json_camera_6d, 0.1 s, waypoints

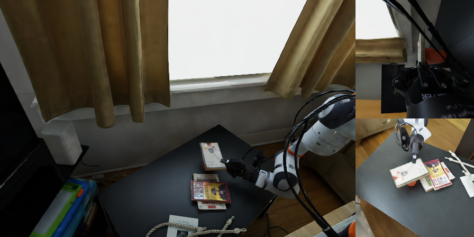R 232 227 985, -89 -33 31, -7 78 63, 16. Camera 872, 6 -79 -62
{"arm": {"position": [0.232, 0.227, 0.985], "rotation": [0.444, -0.539, 0.716, -0.070, 0.776, 0.627], "gripper": 0.016}}

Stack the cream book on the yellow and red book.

{"arm": {"position": [0.232, 0.210, 0.970], "rotation": [0.421, -0.538, 0.730, -0.055, 0.789, 0.612], "gripper": 0.000}}
